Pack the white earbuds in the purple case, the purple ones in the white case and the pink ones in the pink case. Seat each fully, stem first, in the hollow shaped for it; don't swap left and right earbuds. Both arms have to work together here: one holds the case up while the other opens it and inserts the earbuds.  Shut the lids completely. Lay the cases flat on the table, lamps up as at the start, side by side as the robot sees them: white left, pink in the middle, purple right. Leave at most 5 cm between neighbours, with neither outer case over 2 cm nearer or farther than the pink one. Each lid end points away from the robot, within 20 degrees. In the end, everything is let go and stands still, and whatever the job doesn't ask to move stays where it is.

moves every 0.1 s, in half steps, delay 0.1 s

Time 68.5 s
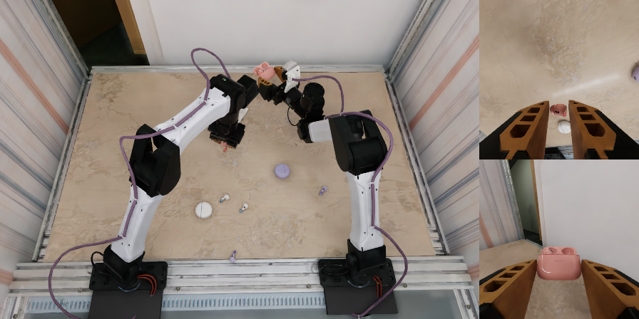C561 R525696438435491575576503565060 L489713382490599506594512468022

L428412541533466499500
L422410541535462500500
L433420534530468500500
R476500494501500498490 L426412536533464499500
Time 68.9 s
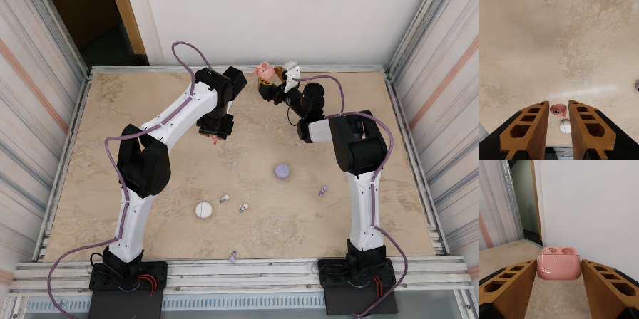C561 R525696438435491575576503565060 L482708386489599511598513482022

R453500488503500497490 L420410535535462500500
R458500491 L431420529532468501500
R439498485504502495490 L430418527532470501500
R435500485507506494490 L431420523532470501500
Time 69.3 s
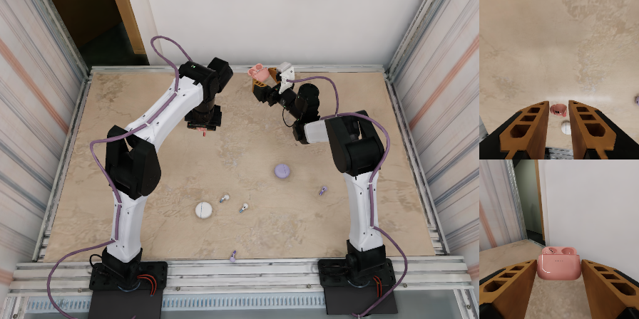C561 R518696436433491573573503568060 L473702389487598517599513500022

R426500484507510494490 L428420521532468501500
R447500491507508494490 L439426522530474502500
R451504488507510494490 L437424521532474503500
R449510487505512493490 L436424518532472503500
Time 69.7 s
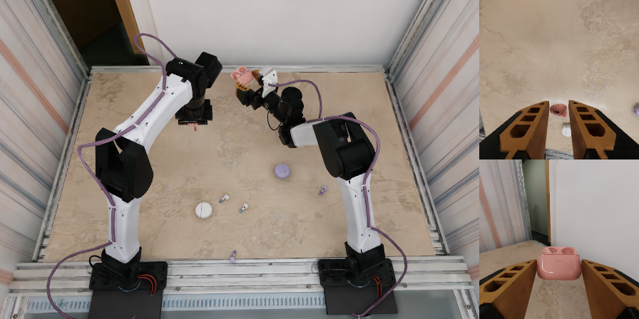C561 R505694431431490572572499569060 L467698390485596521598513512022

R440510483505512493490 L426420516532468501500
R450508485505510493490 L435424516530472500500
R444508478507508494490 L433422515532472501500
R447506477507510494490 L432424512532472503500
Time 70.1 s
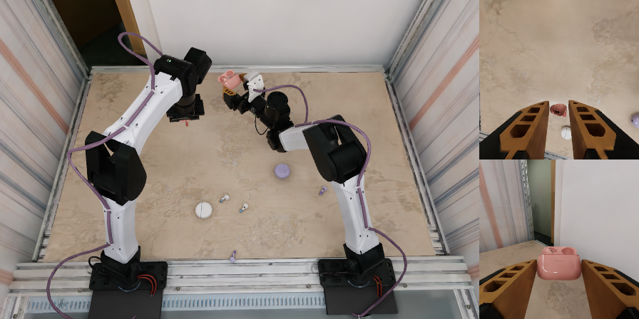C561 R495695427432490572573497568060 L461694391483595525596511524022

R440508472508512492490 L425422512533468503500
R456504481507510494490 L434426511532472503500
R450504474507510494490 L433424508532472503500
R451506472507510494490 L432424506533470503500
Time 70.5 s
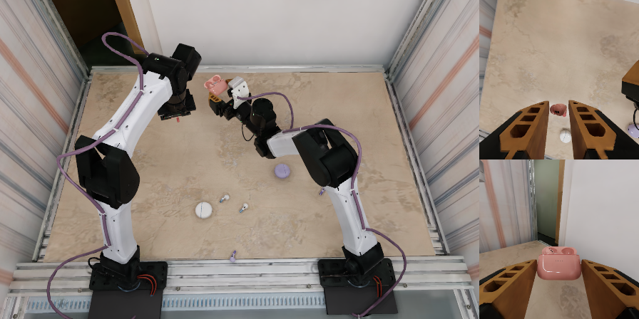C561 R486695422432489573573494568060 L455690392480594528593509534022

R443508465507512494490 L424422505533468503500
R457508473505510493490 L433426504531472504500
R455506468507508494490 L433424504533472503500
R456504466507510494490 L430426501533470503500
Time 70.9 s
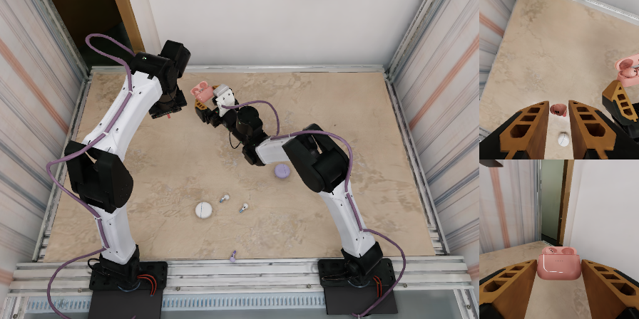C561 R475695414432489572573491568060 L448686392477592532588506546022

R449504461507512494490 L425422498535468504500
R462506471506510496490 L432424501533472505500
R458506460507508494490 L437426499531474504500
R459508459505510493490 L438430497531474504500
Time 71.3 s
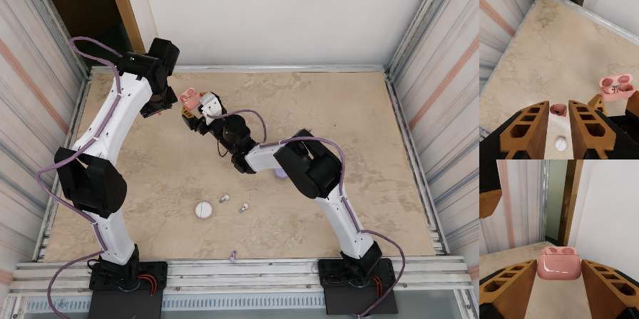C561 R466695407432488572573488567060 L442682391474590535583502556022

R453506452507512494490 L434430496531472504500
R466504464506510496490 L441432495530476506500
R462504457506508496490 L448434495528480505500
R462502457508510497490 L452440495525482507500
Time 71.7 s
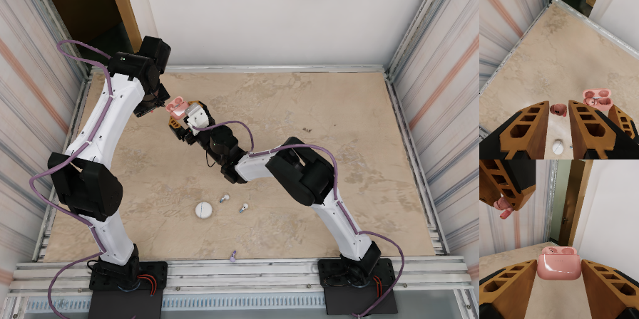C561 R459695400432488572573485566060 L438680391472588537578499562022

R456498451510510498490 L451440497525482507500
R467500464508510497490 L455442498525484507500
R463488460514506504490 L461444499523486508500
R460474466520506509490 L466446498521488507500
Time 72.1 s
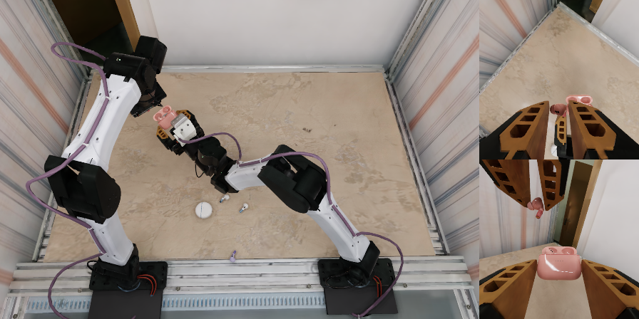C561 R451695391432487572573483566060 L436678390470588538576497565022

R460468467521504511490 L466448498521490507500
R465458465525504517490 L468448499521490507500
R468450462526502520490 L468448499521492507500
R475448467527502523490 L468448499521492507500
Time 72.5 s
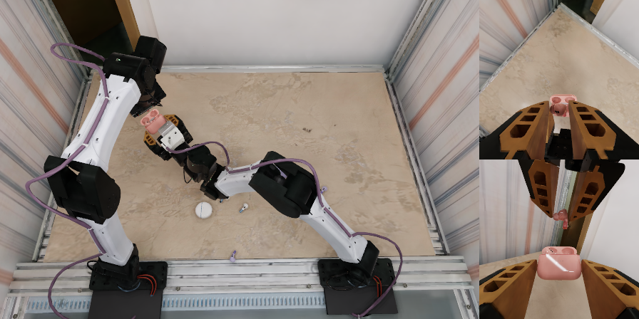C561 R442691386432477570573480565060 L436678390470587538575497566022

R483454473524502521490 L468448499521492507500
R492462479520504519490 L468448497520492509500
R498472484515504515490 L467448497518492508500
R503480488511504511490 L474458495517492505500
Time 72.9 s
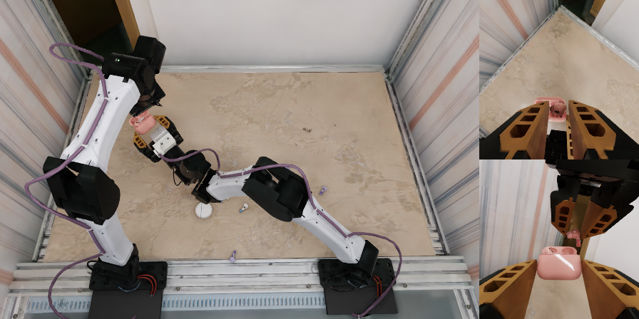C561 R438687383433467567574479564060 L435677390469587539574496567022

R508486492508504508490 L482472497515494506500
R509490495506504507490 L485476496513494506500
R508492497506504507490 L486476496513494506500
R506494496504504506490 L491476496515496504500
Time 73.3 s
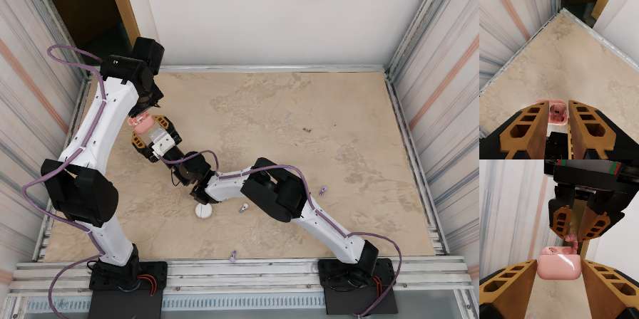C561 R438686382434465566574480564060 L434678390468586539574497568022

R506496496505504504490 L491474496515496504500
R506496496505504504490 L493474495514496504500
R505496498505504504490 L496474498515496504500
R506496496505504504490 L496474498515498504500
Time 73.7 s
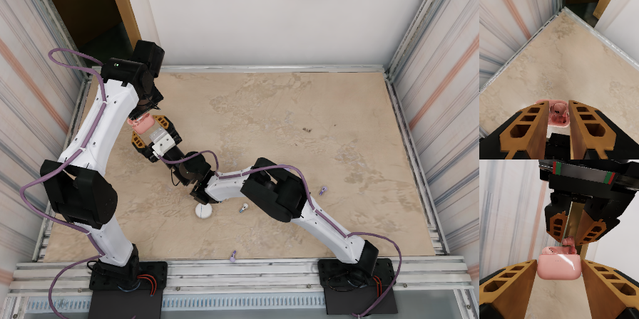C561 R438685382434464566574479564060 L434679389467586539573496568022

R506496496505504504490 L496472498514498504500
R506494496504504506490 L496466500514498504500
R506494496504504506490 L493466501514498504500
R506494496504504506490 L493466501514498504500
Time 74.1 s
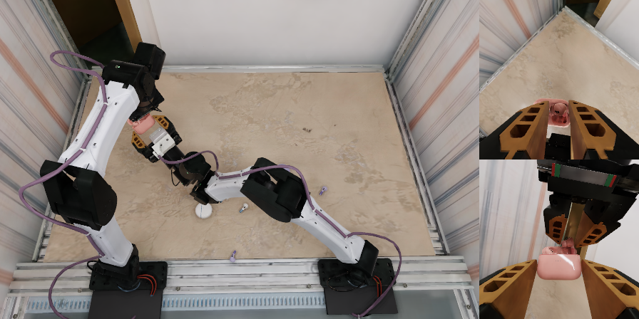C561 R438686382434464566574479564060 L434680389467586539573496569022

R506494496504504506490 L493466501514498504500
R506494496504504506490 L493466501514498504500
R506494496504504506490 L493466501514498504500
R506494496503504503490 L493466501514498504500
R503494497 L496468500514498504500
L497478501509500504500
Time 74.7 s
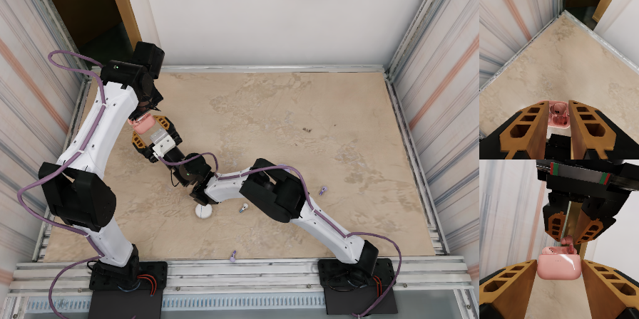C561 R439685382436462566576480562060 L433677389466584543572494569022

L499490502
hold
hold
hold
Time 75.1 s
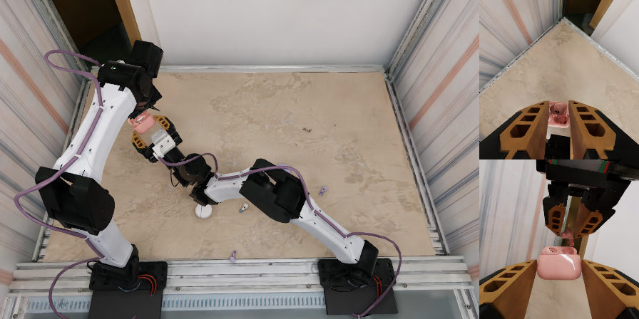C561 R439685382436462567576480562060 L433675389465583545572493569022

L503506499498502499500
L503510497498504499500
L504514495498506499500
L505512493499508497500
L507508494500510496500
L509506495500510496500
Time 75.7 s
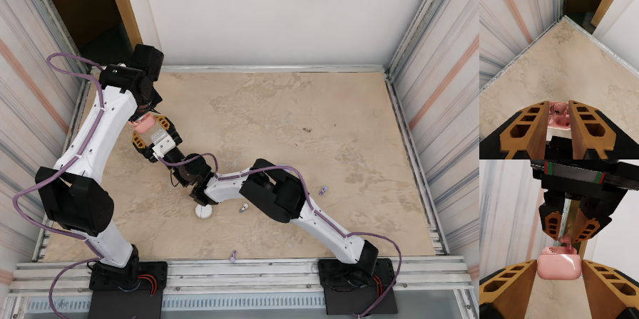C561 R439685382436462567576480562060 L433678388465583544572494569022

L512508497500510496500
L515510496498508495500
L517510496498508495500
L518508494498508495500
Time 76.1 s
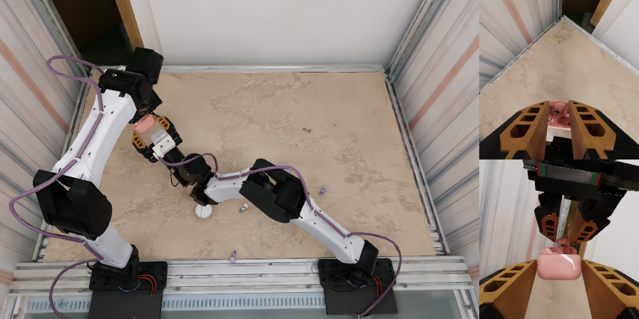C561 R439685382436462567576480562060 L433679387466582545574494567022

L516508494498506495500
L516508494498506495500
L516508494500504496500
L516508494500504496500
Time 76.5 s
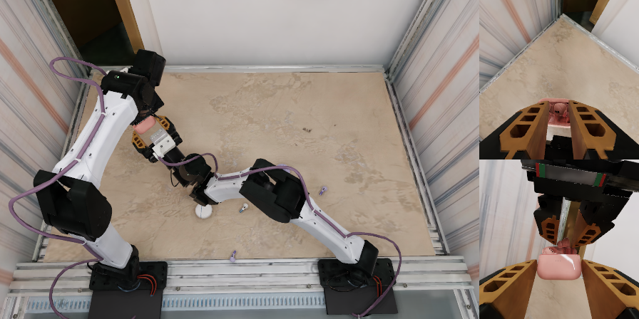C561 R439685382436462567576480562060 L434680387466583545575494566022

L513504495501504494500
L508502497501502494500
L505500498
L505502498
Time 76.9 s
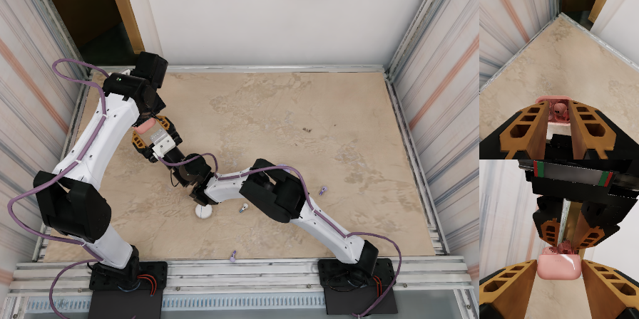C561 R439685382436462567576480562060 L435680386467583546575494566022

L505502498
L505502498
L505502498
L505502498
L505502498
L505502498
L505502498
L505502498
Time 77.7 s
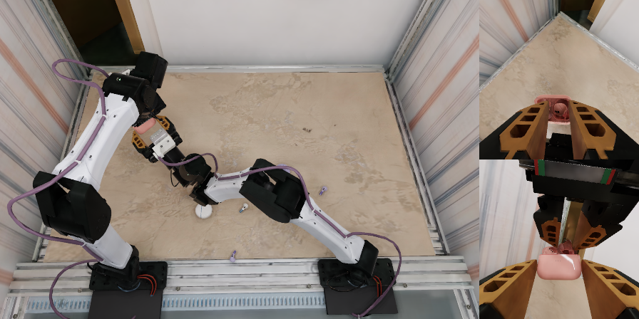C561 R439685382436462567576480562060 L435680386468583546575493565022

hold
hold
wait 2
L502502501500496500500
L503502503
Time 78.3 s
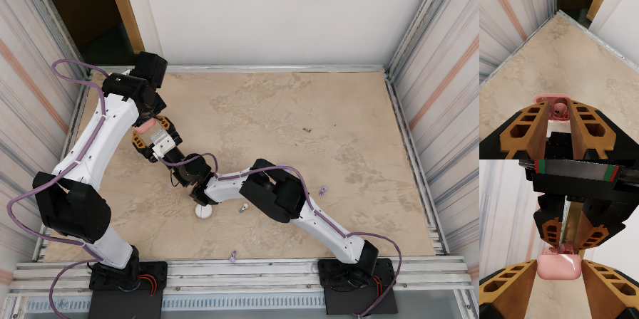C561 R439685382436462567576480562060 L436680386469583546575492565022

L502502505503492499500
L502502505502492501500
L504504506502494501500
L504504506
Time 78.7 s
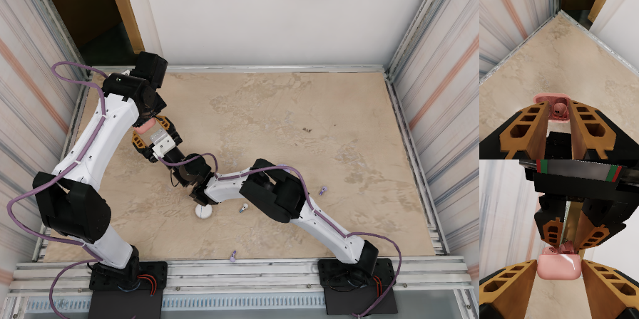C561 R439685382436462567576480562060 L436680386469583546573490567022

L502506505
L502506505
L503508503
L503510503
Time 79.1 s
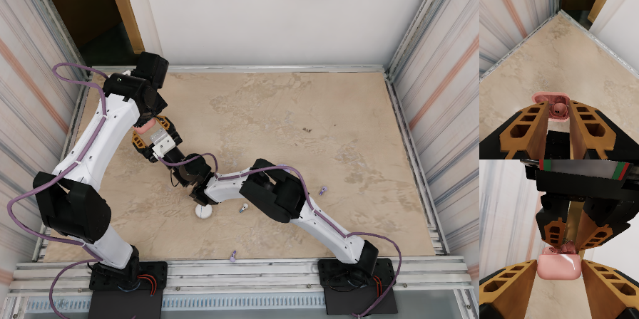C561 R439685382436462567576480562060 L437680386469583546573489568022

L504510502
L504510502
L502508501
L502508501
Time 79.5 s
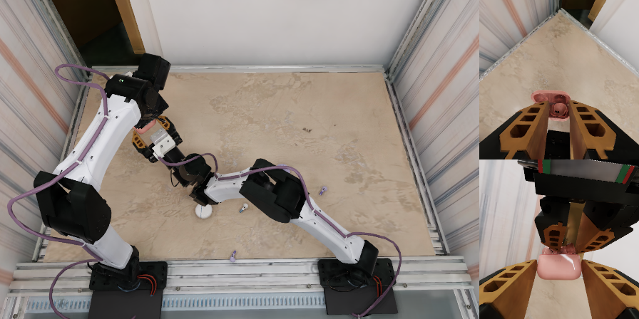C561 R439685382436462567576480561060 L437681386469584545573490568022

L502506501
L502506501
L501504498
hold
